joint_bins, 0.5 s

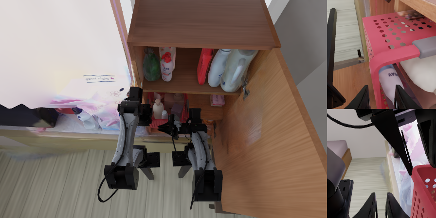R joints -3 41 18 -41 -81 -62, 120 22 153, 11 98 -14, 99 -12 -4, 12. L joints -6 56 56 -74 17 -90, 175 72 165, 24 -32 -92, 96 -10 28, 28. Camera -196 11 972, 46 -1 -89, -5 -100 -1

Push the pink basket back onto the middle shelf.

115 71 145 134 184 194 30 62 104 109 133 92 130 0
